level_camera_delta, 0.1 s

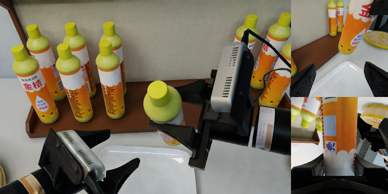R 22 283 242, -90 18 40, -31 38 -87, 45. L -55 373 228, 72 26 64, 67 -1 -74, 76. Camera 550, -1 72 69, 100 1 0

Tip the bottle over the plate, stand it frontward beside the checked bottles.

R495499499557492473455 L448513527498469504501
